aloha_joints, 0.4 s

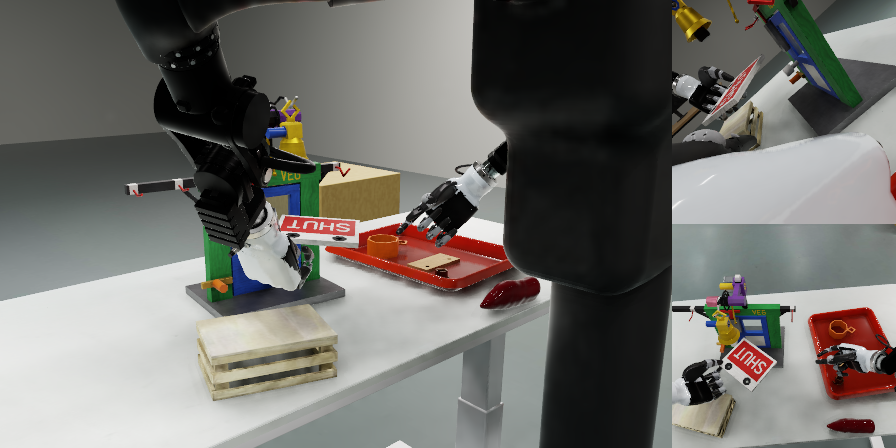R joints 50 -40 -1 90 -12 -16 -6, 389 -98 117, 24 95 -18, 73 -30 -61, 45, tips -28 99 193, -36 171 215, -42 112 160, -63 117 152, -84 123 145. L joints -58 50 14 -94 -57 3 2, 386 172 145, 73 -68 7, 10 0 -100, 8, tips 23 126 188, 24 171 197, 32 129 148, 54 134 141, 75 138 136. Camera -334 658 391, 74 -62 -25, -64 -77 0
[-1.011, 0.867, 0.248, -1.636, -0.993, 0.051, 0.039, 0.08, 0.023, 0.126, 0.188, 0.024, 0.171, 0.197, 0.032, 0.129, 0.148, 0.054, 0.134, 0.141, 0.075, 0.138, 0.136, 0.878, -0.690, -0.016, 1.568, -0.201, -0.286, -0.108, 0.48, -0.028, 0.099, 0.193, -0.036, 0.171, 0.215, -0.042, 0.112, 0.160, -0.063, 0.117, 0.152, -0.084, 0.123, 0.145]

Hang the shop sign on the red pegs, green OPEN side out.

[-1.054, 0.785, 0.240, -1.573, -0.982, 0.094, 0.047, 0.00, 0.023, 0.126, 0.188, 0.024, 0.171, 0.197, 0.032, 0.129, 0.148, 0.054, 0.134, 0.141, 0.075, 0.138, 0.136, 0.674, -0.560, 0.163, 1.690, 0.170, -0.443, -0.037, 0.34, -0.029, 0.101, 0.193, -0.037, 0.165, 0.215, -0.042, 0.112, 0.160, -0.063, 0.117, 0.152, -0.084, 0.123, 0.145]
